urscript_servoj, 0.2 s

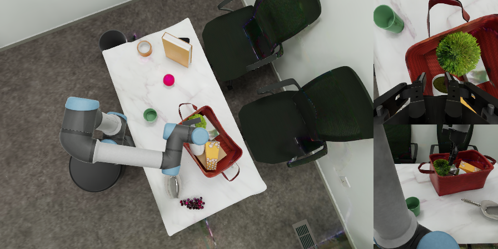R joints -214 -91 109 -99 -85 -115, 442 -112 215, -7 16 -98, 98 -16 -10, 36. Camera 383 -184 1508, 5 10 -99, 90 -43 0
servoj([-3.7407, -1.5842, 1.8996, -1.7337, -1.4800, -2.0038])
rq_move(146)

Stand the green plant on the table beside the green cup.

servoj([-3.8277, -1.5665, 1.9562, -1.9121, -1.4139, -1.8914])
